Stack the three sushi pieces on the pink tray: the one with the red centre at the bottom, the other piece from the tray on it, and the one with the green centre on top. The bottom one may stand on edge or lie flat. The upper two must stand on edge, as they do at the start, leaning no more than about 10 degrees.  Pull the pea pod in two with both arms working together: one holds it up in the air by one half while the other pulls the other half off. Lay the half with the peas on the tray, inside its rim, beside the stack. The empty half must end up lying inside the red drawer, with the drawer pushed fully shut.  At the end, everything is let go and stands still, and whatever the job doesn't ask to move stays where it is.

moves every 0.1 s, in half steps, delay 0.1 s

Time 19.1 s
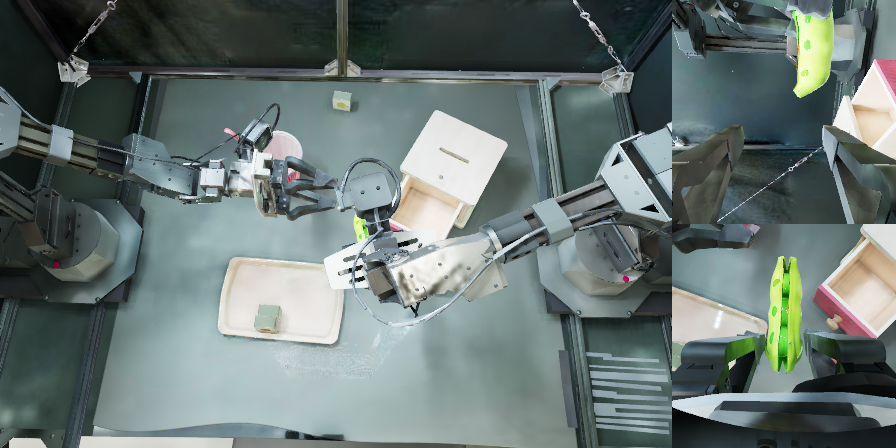C568 R509688320490587549402500480031 L497681337600501496499600499056

R503460551499538502490
R503472538500530500490
R502480528500522500490
R501490516500512500490
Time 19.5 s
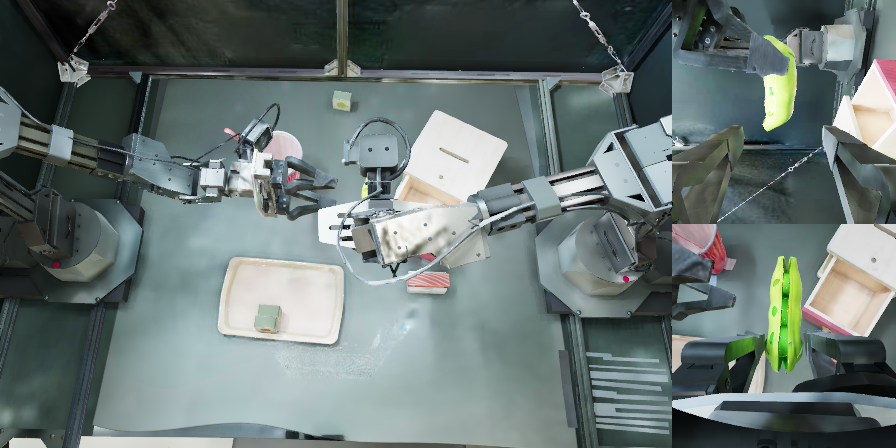C568 R510682328499587550400499499031 L497681337600501496499600499056

R500496507
hold
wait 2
L520500499499502504500
L537502496498504506500
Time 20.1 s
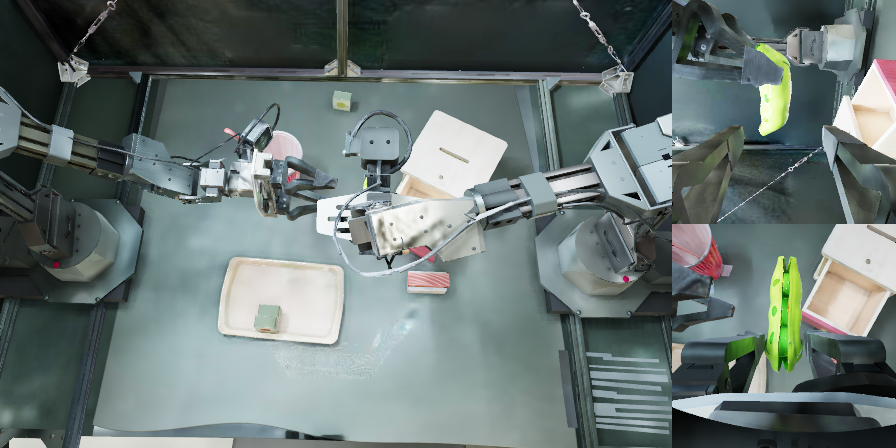C568 R510681328500587549400499502031 L498681336600502496498600499056

L536500498499504504500
L534500497
L534500500501502503500
L534500500
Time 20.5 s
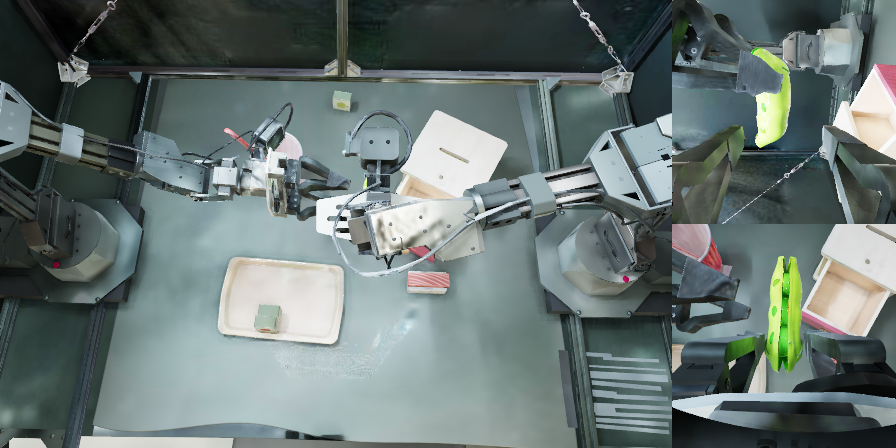C568 R510681328500587549400499502031 L503681336600504495496600498056

L530502499501502503500
L524500497
L522496496
L521498498
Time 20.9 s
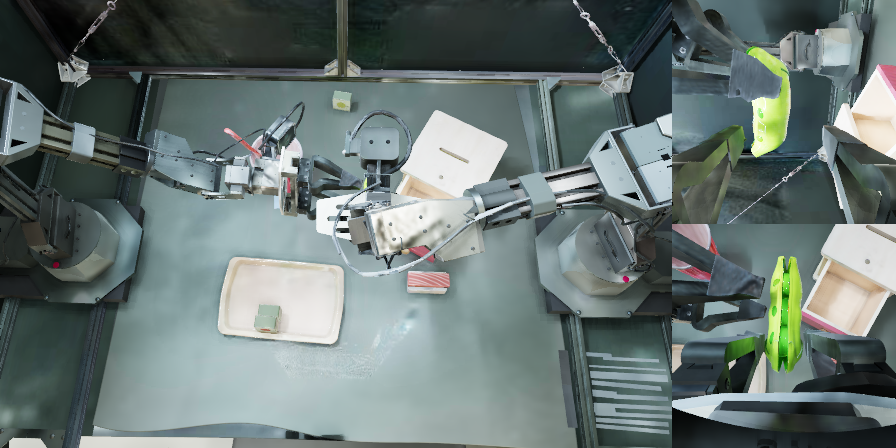C568 R510681328500587549400499502031 L507682336600505494495600498056

L524498497
L521500495
L515500496
L511498495
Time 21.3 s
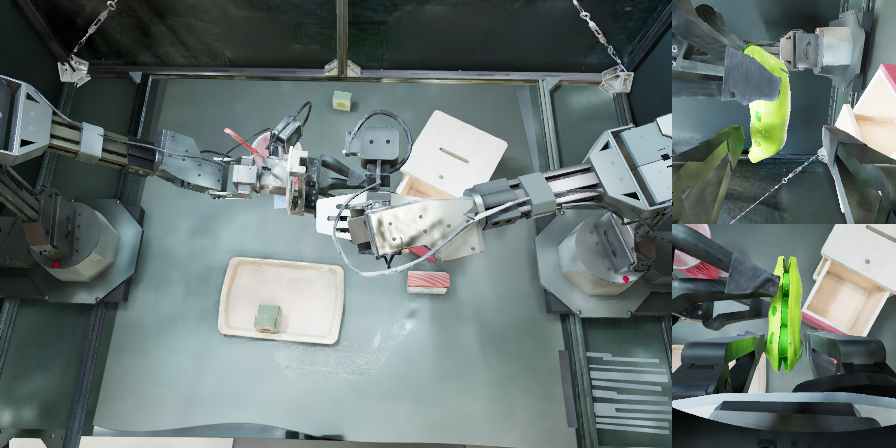C568 R510681328500587549400499502031 L509682337600505494494600498056

L508496496
L506498495
L506498495
L506498495
L505498496
hold
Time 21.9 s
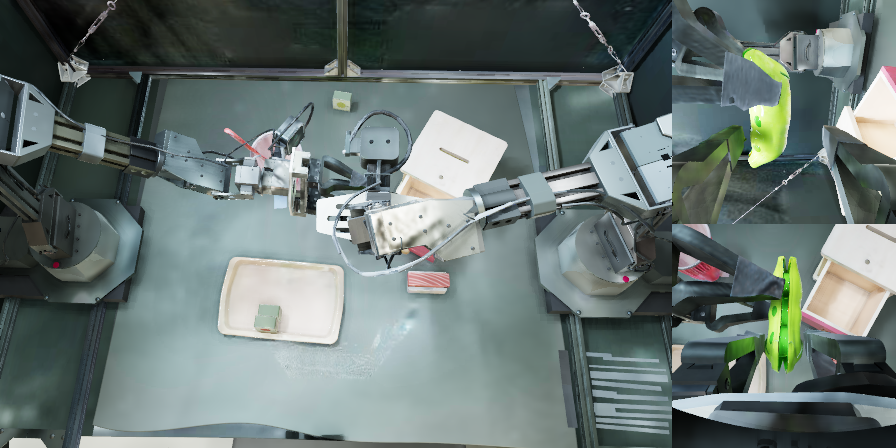C568 R510681328500587549400499502031 L510682336600505494495600498056

hold
hold
hold
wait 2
L500502500500502500460
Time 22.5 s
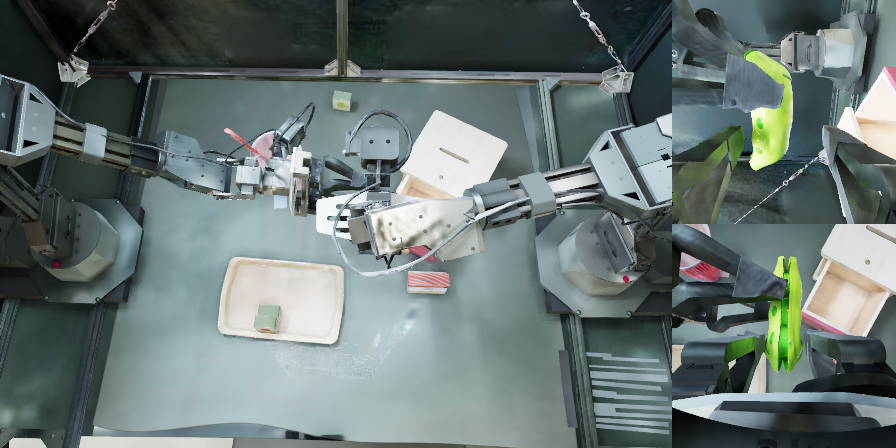C568 R510681329500587550400499502031 L510682336600505494495600498056

L500502500500502500460
L499506502501500503460
R499496502 L498510503499500504469
R501496503 L498510503499500504469
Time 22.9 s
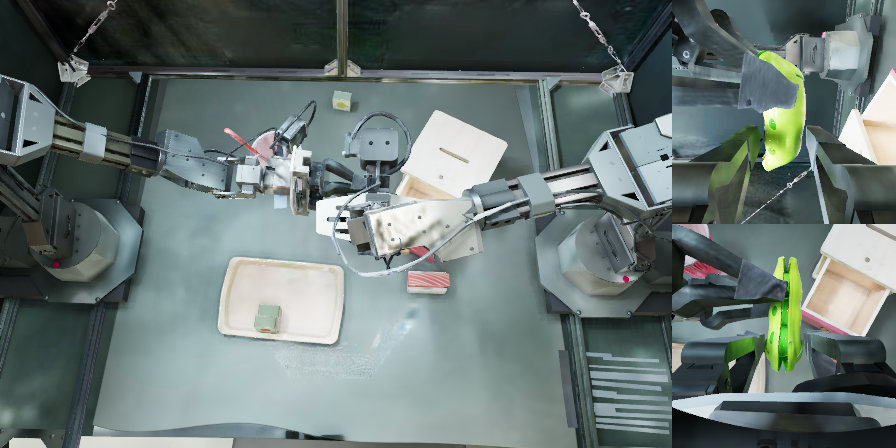C568 R510682328501587549400500502031 L510680336600504493496600498031

R500496500 L497510501501500503469
L498510499
R500496500 L497510501
L497508501
L497508501
L497508501
L497508501
L497510501
L499510502
L499510502
L498508499
L498508499
L498508499
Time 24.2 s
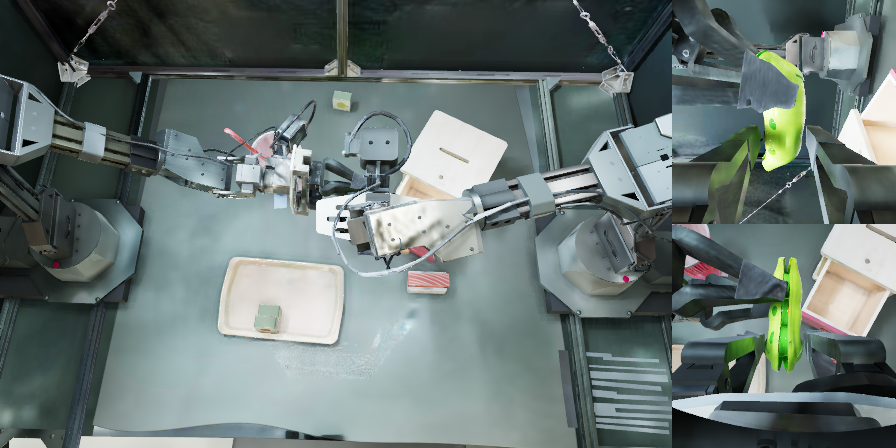C568 R510682328501587549400500502031 L510680336600504493496600498031

L498508499
L497508501
L498508499
L497508501
R500500500500500500514 L497508501
R500498500500500500510 L497510501
R502498501500500500508 L498510499
R502506494 L500492500
R500506493 L500488500
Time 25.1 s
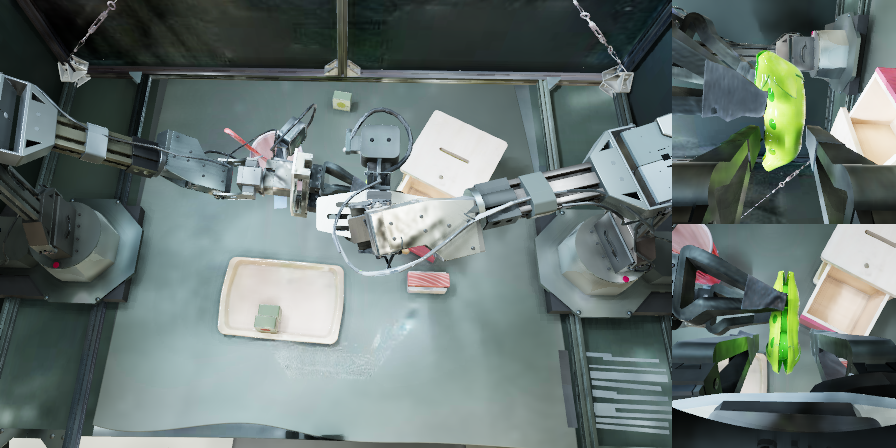C568 R510681329500586551400499502040 L510683336600507493493600499031

R501506496 L500488500
R500480483497502501500 L502486501
R499452470498504503500 L500488500498500496490
R499458473 L502488501
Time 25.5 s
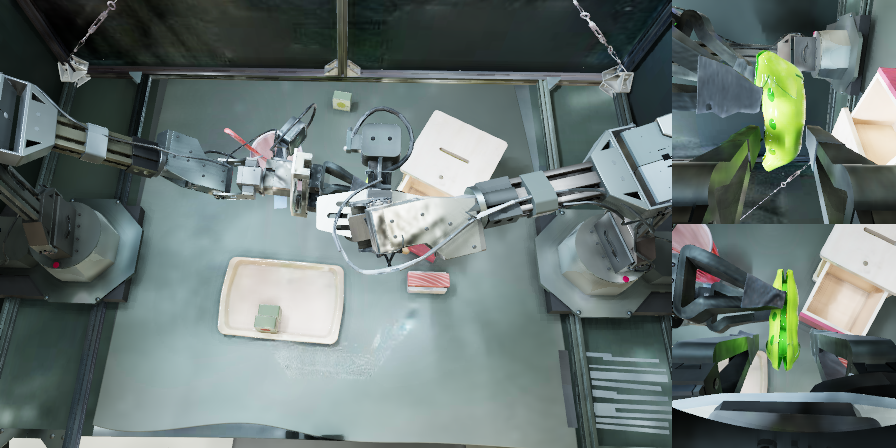C568 R510676328500587549400497504040 L510683336600506493494600499031

R498470474495490511500 L498490499
R497478483491482523500 L496490499
R500480490487476532500 L493490500
R502490494486474534500 L489490502
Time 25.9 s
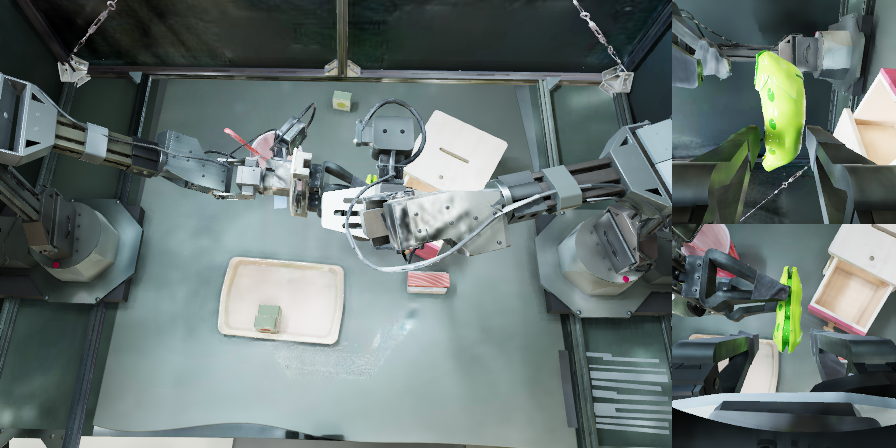C568 R509670325485588544401484497040 L510682336600505493495600499031

R502502497484474533505 L487490501499498497490
R502508501483476535505 L487490501
R502512508485480536505 L486492500
R502514511485482536500 L486492500
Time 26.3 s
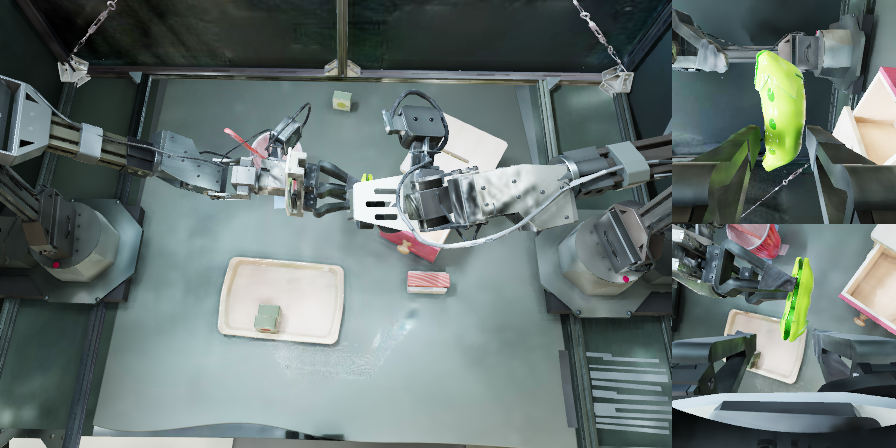C568 R510669324458585531409461485045 L508682336600505494495600498031

R502518508485484536500 L486494500
R500520510487486537500 L486494500499498497490
R500522510487486537505 L486494500
R498522510485488539505 L484496501
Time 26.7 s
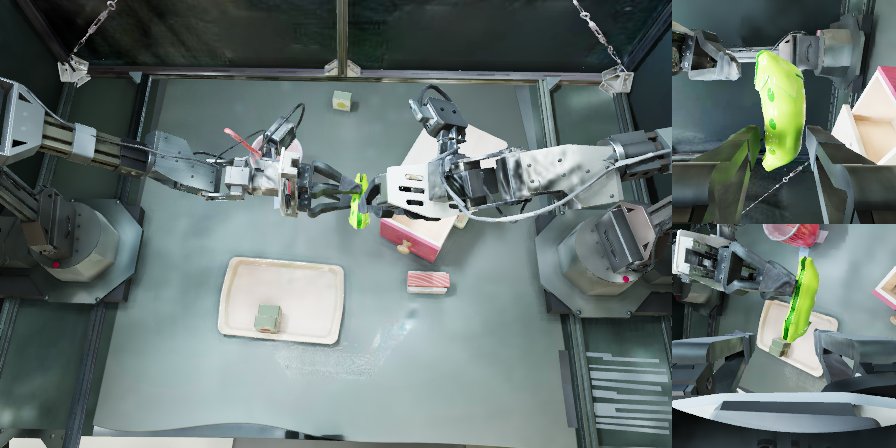C568 R510669325436574519423438482048 L506682336600504495496600498031

R498524513485490539505 L484494501
R498526510487490540500 L484494499502500497490
R498528510487492540505 L484496499
R495530511487494540500 L483496500
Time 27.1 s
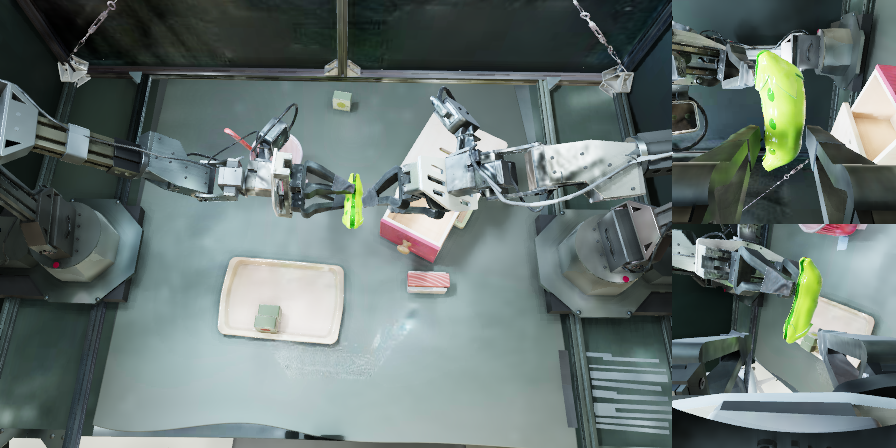C568 R511670327417556509444419485054 L503682336600503495497600499031

R495532514487496540500 L482496502
R494532515487496540500 L482496505501498498490
R493534517489498541500 L482496505
R492534519487500540500 L481498506
